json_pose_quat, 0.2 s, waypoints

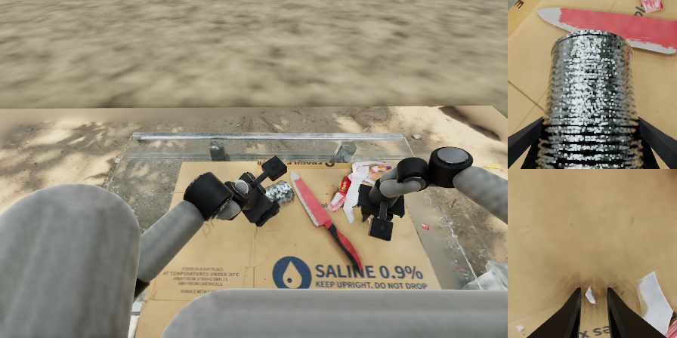R 433 -241 12, 1 0 -100, 34 94 0, 21. L 444 33 72, 42 -49 -77, -81 -57 -8, 70. Base. Camera 63 58 586, 69 1 -72, 1 -100 -1
{"right": {"position": [0.433, -0.241, 0.012], "rotation": [0.006, 0.171, 0.985, -0.001], "gripper": 0.021}, "left": {"position": [0.444, 0.033, 0.072], "rotation": [0.123, 0.828, -0.444, 0.319], "gripper": 0.070}, "base": [0.000, 0.000, 0.000]}

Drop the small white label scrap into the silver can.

{"right": {"position": [0.433, -0.242, 0.011], "rotation": [0.007, 0.175, 0.984, -0.006], "gripper": 0.000}, "left": {"position": [0.450, 0.039, 0.073], "rotation": [0.081, 0.809, -0.512, 0.276], "gripper": 0.029}, "base": [0.000, 0.000, 0.001]}
